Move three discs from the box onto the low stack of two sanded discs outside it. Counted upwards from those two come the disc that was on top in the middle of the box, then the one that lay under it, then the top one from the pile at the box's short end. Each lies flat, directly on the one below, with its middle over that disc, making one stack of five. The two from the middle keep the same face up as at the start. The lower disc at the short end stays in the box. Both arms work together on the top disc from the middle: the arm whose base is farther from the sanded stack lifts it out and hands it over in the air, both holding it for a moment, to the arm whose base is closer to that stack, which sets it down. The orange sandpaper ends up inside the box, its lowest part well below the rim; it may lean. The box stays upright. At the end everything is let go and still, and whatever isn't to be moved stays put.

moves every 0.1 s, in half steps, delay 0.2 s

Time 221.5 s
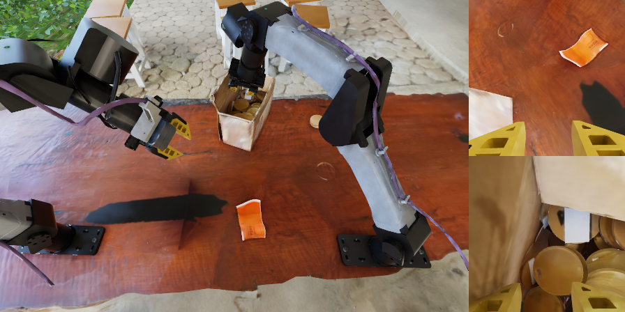C557 R505604379484593533596523483031 L475580308573568490455536418028

R527544493493516483500
R524542496495510482500
R522540497495508482500
R522540497495506482500
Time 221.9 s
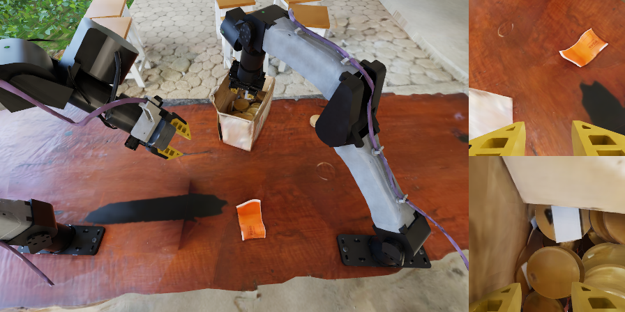C557 R505606379487594532594522473031 L475580308573568490455536418028

R522540497496506483500
R519536496495504486500
R515532497495504489500
R506512501
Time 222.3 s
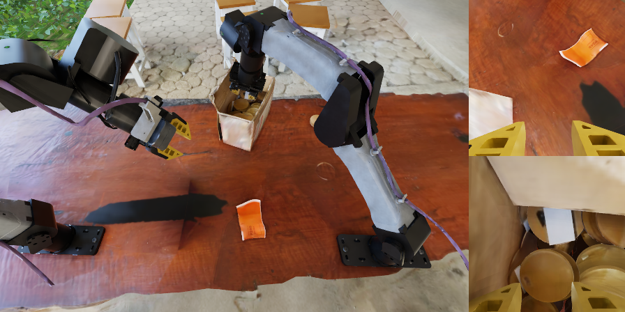C557 R507608379492595532594518471031 L475580308573568490455536418028

hold
R498488501
R498484501
R498486501
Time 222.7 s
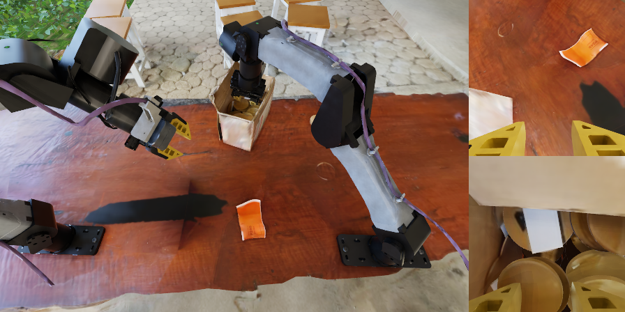C557 R508613379496595530594513470031 L475580308573568490455536418028

R498486501
R500488500
R502494499
hold
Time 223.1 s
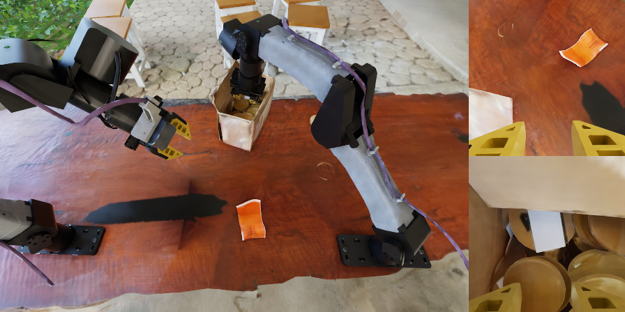C557 R508612379495595531594514470031 L475580308573568490455536418028

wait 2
R501504497
R501506497
R499506498
R498500501
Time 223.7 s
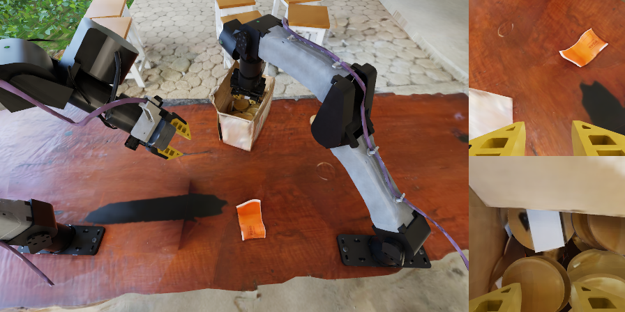C557 R508613379496595530594513470031 L475580308573568490455536418028

R500500500500500500500
hold
hold
hold
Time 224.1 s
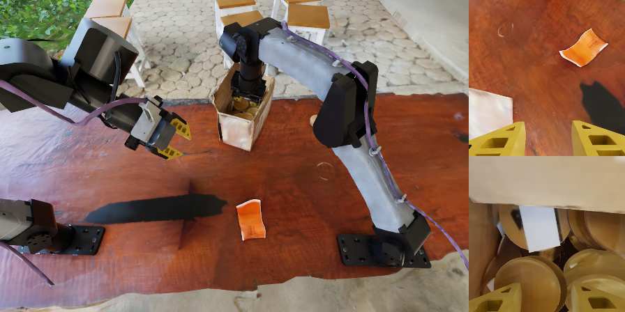C557 R509614378497596529594513470031 L475580308573568490455536418028

R498500504
R496504505501500502500
R496512505501500502500
R495516503
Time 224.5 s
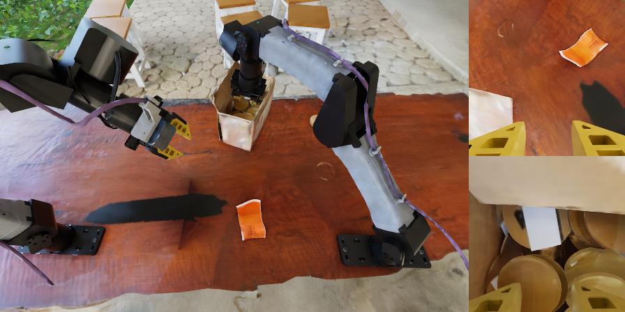C557 R508612378496595530594514470031 L475580308573568490455536418028

R497518502501498502500
R495514506
R495510506
R498508504
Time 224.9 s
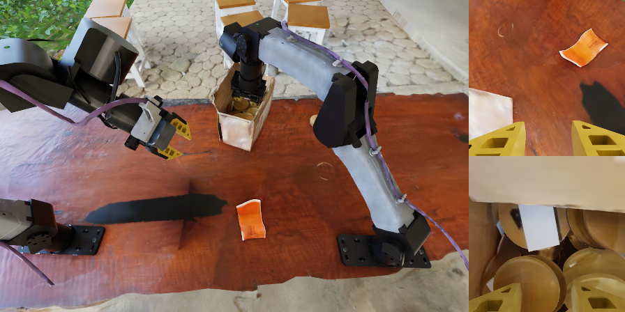C557 R508614378496595530594513470030 L475580308573568490455536418028

R501506502
R502506499
R503506501
R502506499
